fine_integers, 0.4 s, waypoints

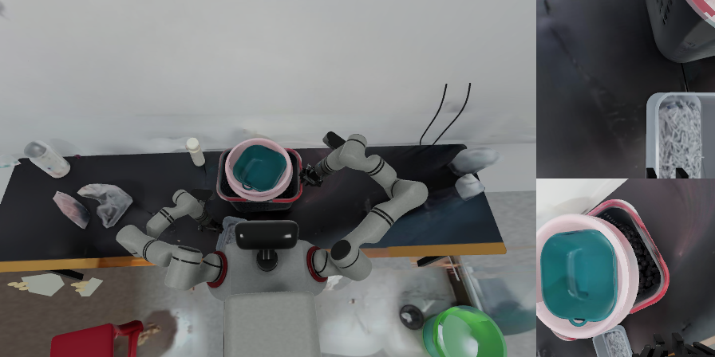R 317 -153 403, 17 30 -94, -47 -81 -34, 13. L 240 214 95, -5 -23 -97, -22 -95 23, 24. Camera -191 9 1435, 45 -2 -89, -4 -100 0
31652,-15283,40269,-27029,7279,-1248,1251,23978,21402,9506,28904,-3367,-339,2352

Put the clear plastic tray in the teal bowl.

31369,-15741,40721,-27043,7338,-1296,1159,23990,21420,9509,28901,-3380,-347,2529
